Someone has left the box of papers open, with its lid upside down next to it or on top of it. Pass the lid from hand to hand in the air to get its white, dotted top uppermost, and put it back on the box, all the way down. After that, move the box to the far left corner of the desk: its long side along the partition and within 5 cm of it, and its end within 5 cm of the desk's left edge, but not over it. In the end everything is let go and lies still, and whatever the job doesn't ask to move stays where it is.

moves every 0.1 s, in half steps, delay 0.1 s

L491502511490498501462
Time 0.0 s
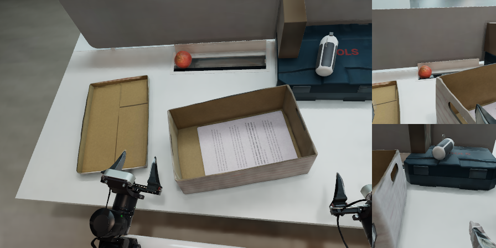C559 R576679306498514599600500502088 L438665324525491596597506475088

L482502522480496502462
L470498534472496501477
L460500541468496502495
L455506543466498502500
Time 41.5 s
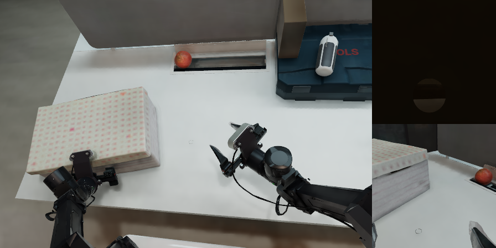C559 R495678340429511569570500572088 L391703330496574567600498509084

L478484575513500505500
L477484581513502505500
L475484585515502506500
L481484563513500507500
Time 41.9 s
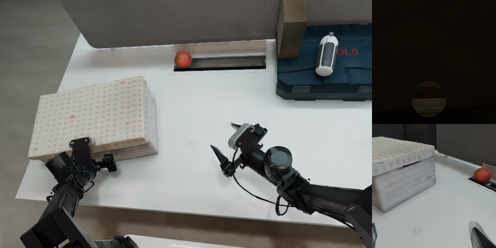C559 R495678340429511570570500571088 L388703343496572569600498508084

L483484562513500505500
L480486575513502505500
L483484564513502505500
L483482564513502505500
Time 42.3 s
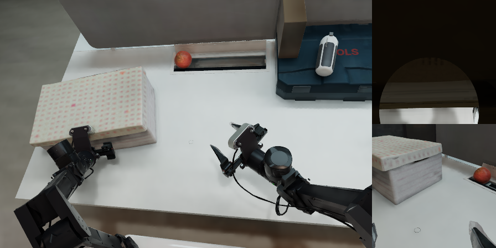C559 R495678340429511570570500571088 L385703354497569572600498506084

L480484575513502505500
L483484562513502505500
L485484562513502505500
L482486572512504503500
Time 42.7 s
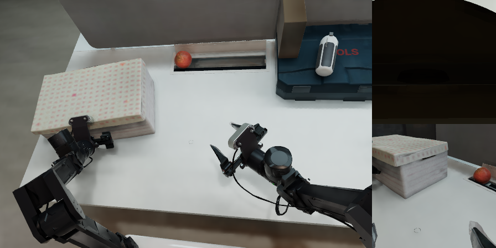C559 R495678340429511570570500571088 L383703364497567574600499505084

L485484564512504503500
L487482564512504503500
L486484574512504503500
L491484561512504503500
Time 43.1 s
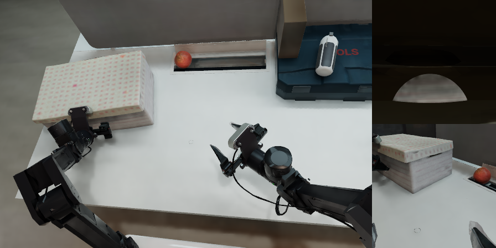C559 R495678340429511570570500571088 L380704375499564577600499503084

L489484562512506503500
L486484574514506502500
L491484561512506503500
L493484561512506503500
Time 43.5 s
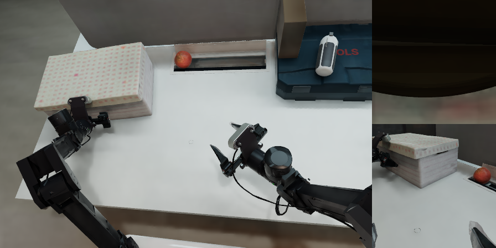C559 R495678340429511570570500571088 L377703387501561580600499500084

L490486572514508500500
L494486553512506501500
L495486547510506501500
L493486559512508501500
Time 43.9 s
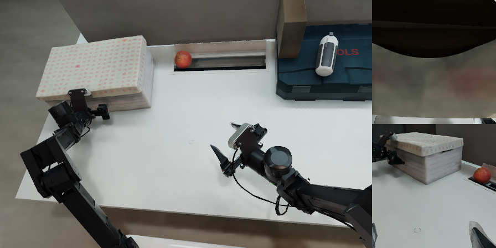C559 R495678340429511570570500571088 L375703397504557582600499497084

L493486563512510503500
L496488557510508501500
L497488549510508501500
L499486542510508501500
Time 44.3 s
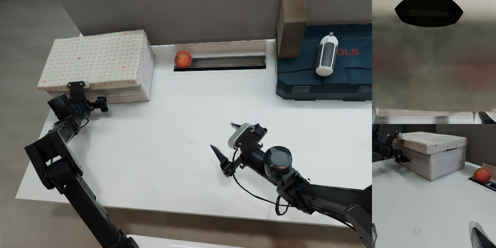C559 R495678340429511570570500571088 L373703407507553584600498493084

L502488532508506501500
L501488528508506501500
L501490494506504501500
L500490462
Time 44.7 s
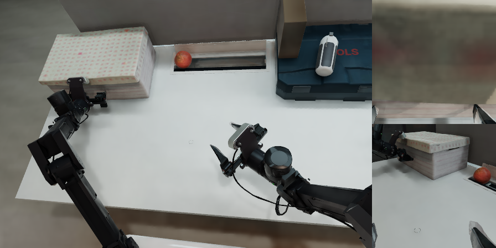C559 R495678340429511570570500571088 L372704411510551586599498490084

L497472442
L489446439507504505500
L491446457509504507500
L497450456507504505500
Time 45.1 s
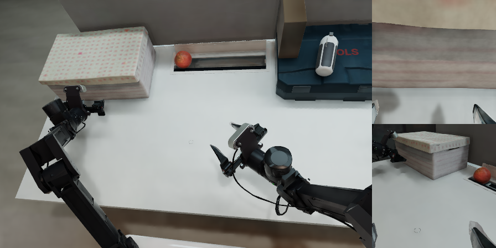C559 R495678340429511570570500571088 L372701400511551585599497489084

L498452446
L494446448504504504500
L491450457
L498464464
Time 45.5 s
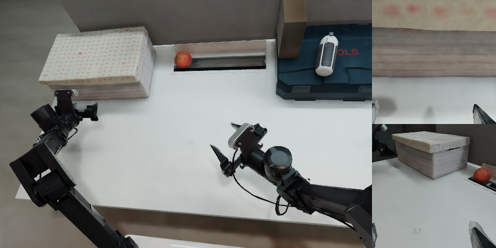C559 R495678340429511570570500571088 L371693391511550586599499488084

L501468470
L499472476
L498478484
L498482486502500500500
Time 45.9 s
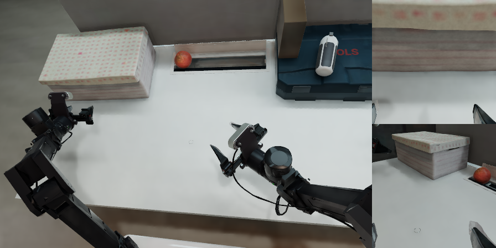C559 R495678340429511570570500571088 L370689386511550586599499488084

L500482486
L500478486
L501480488
L501480488
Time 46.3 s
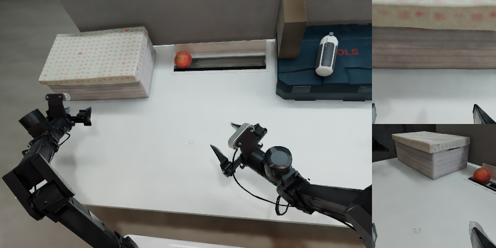C559 R495678340429511570570500571088 L370687383511550586599498488084

L500482486502500502500
L499484492
L500488498
L502490498
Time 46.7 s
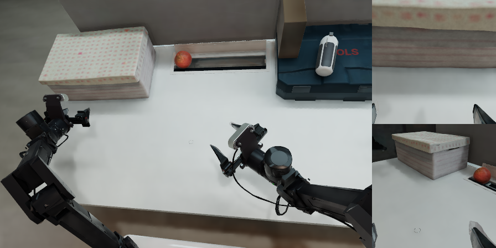C559 R495678340429511570570500571088 L369685382511550586599498489084

L500490500
L500490500
L500492500
L500494500
hold
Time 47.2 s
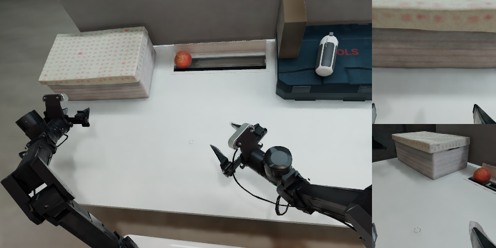C559 R495678340429511570570500571088 L369685381511550586599498488084

hold
hold
hold
hold
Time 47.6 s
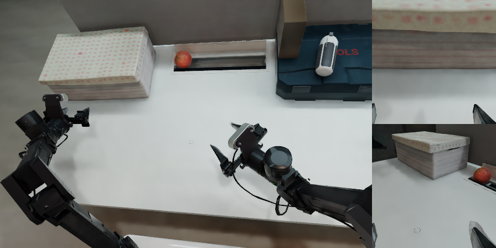C559 R495678340429511570570500571088 L369684382511549586599499488084

hold
hold
hold
hold
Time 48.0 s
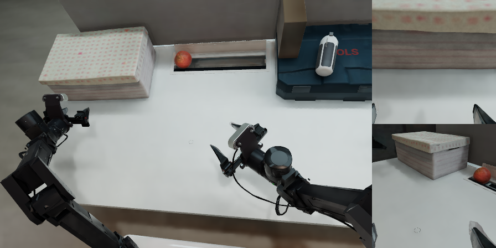C559 R495678340429511570570500571088 L369684382511549586599499488084

hold
hold
hold
hold
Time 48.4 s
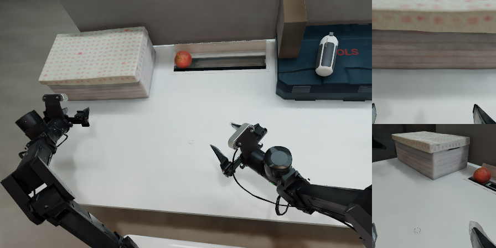C559 R495678340429511570570500571088 L369684382511549586599499488084

done
